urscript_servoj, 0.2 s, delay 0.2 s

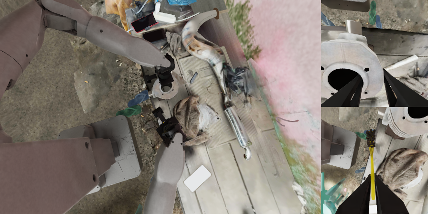R joints -36 -26 60 103 36 -42 90, 446 51 156, -8 21 -97, 95 32 -1, 9. L joints 40 57 -65 -97 -43 -46 70, 509 300 94, -1 2 -100, -8 100 2, 45. Camera 411 32 965, 4 14 -99, 96 -28 0
servoj([-0.6271, -0.4602, 1.0494, 1.7987, 0.6334, -0.7400, 1.5684]) # right
rq_move(229) # right
servoj([0.7034, 1.0008, -1.1352, -1.6988, -0.7538, -0.8061, 1.2133]) # left
rq_move(127) # left

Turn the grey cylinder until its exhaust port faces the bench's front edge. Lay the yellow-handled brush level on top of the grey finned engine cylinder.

servoj([-0.6314, -0.4570, 1.0558, 1.7987, 0.6450, -0.7540, 1.5688]) # right
rq_move(255) # right
servoj([0.7125, 1.0070, -1.1335, -1.7091, -0.7347, -0.8051, 1.2285]) # left
rq_move(67) # left
